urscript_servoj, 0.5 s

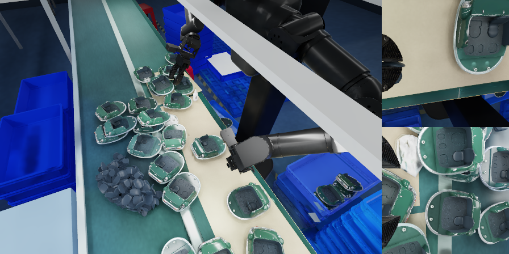R joints 17 -98 48 -142 -86 -12 -47, 244 -312 220, 51 0 -86, 0 -100 0, 63. L joints 7 79 -38 -117 6 18 -54, 166 297 138, -27 -36 -89, -96 8 26, 5. Camera 544 676 952, -26 -61 -75, -92 39 0
servoj([0.3001, -1.7075, 0.8360, -2.4748, -1.5007, -0.2015, -0.8134]) # right
rq_move(102) # right
servoj([0.1179, 1.3766, -0.6635, -2.0349, 0.1060, 0.3135, -0.9458]) # left
rq_move(242) # left

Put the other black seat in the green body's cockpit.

rq_move(101) # right
servoj([0.1175, 1.3227, -0.6139, -1.5208, 0.0726, -0.1425, -1.0458]) # left
rq_move(255) # left
